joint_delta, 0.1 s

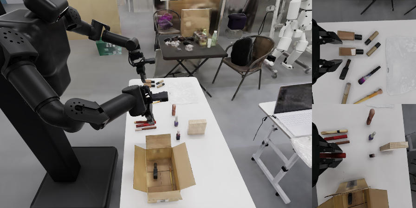R joints -54 -32 71 -88 -124 32 -71, 471 -92 152, 27 1 -96, -4 -100 -2, 16. L joints -23 60 -34 -81 72 60 10, 404 453 69, 24 -2 -97, -6 -100 0, 47. Camera 492 -793 860, 0 77 -64, 100 -1 0

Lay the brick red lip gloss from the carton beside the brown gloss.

R486545534558537545549484 L500500500500500500500501
